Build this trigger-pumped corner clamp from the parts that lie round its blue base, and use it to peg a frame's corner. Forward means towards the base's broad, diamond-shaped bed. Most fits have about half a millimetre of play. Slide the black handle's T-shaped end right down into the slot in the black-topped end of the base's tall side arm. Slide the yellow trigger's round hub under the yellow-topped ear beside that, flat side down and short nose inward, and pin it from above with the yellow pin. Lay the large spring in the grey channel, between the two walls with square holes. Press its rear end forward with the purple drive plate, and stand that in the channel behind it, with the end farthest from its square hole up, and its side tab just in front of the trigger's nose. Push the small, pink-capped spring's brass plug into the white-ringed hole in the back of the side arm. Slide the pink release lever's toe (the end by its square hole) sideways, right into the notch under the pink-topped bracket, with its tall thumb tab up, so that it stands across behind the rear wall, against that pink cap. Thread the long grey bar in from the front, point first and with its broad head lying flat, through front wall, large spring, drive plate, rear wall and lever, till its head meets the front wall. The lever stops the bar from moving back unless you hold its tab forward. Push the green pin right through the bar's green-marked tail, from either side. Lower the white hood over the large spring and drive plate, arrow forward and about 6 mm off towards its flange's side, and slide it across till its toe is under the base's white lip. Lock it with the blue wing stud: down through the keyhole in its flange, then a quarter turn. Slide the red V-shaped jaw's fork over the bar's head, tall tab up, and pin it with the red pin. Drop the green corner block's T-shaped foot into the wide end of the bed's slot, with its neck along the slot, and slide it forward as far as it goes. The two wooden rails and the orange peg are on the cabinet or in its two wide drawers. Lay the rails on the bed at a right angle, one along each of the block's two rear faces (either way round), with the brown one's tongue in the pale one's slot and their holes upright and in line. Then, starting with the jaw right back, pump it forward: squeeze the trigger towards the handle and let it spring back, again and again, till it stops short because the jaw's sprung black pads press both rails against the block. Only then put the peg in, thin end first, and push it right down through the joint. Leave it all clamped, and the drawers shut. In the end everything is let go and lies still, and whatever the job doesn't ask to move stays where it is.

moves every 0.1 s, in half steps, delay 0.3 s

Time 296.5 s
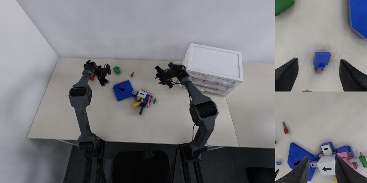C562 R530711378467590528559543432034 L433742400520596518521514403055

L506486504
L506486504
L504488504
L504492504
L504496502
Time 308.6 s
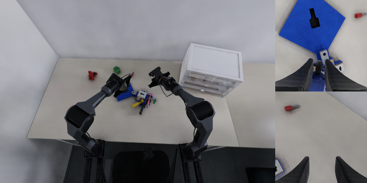C562 R526720389475572565581479555034 L474715365507593535560468574015

R470488500529464477500
R470486498529464477500
R470488496529464477500
R468488494529464477500
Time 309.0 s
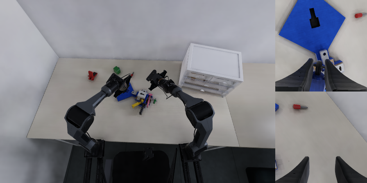C562 R522720389471567568564460566034 L474715365507593535560468574015

R466486492531462476500
R465486490531462476500
R465486488531462476500
R463484488531464476500
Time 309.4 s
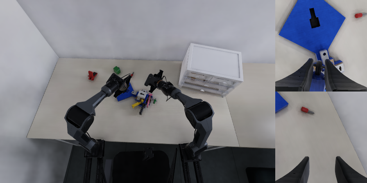C562 R519719388467562571546445570034 L474715365507593535560468574015

R463484484531464478500
R463486482533464478500
R463486480533464480500
R461486478533464478500
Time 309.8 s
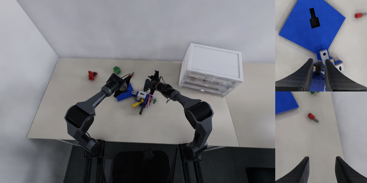C562 R514719385459556572519428567034 L474715365507593535560468574015

R461484476533464480500
R461484474533464480500
R463484474533464480500
R460486470533464482500
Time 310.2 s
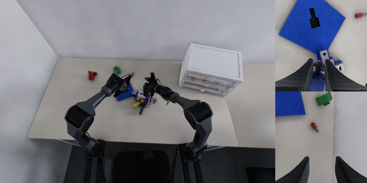C562 R509718382451551571496417556034 L474715365507593535560468574015

R460486468535466482500
R460486464535466484500
R462486462535464484500
R462484462535466484500
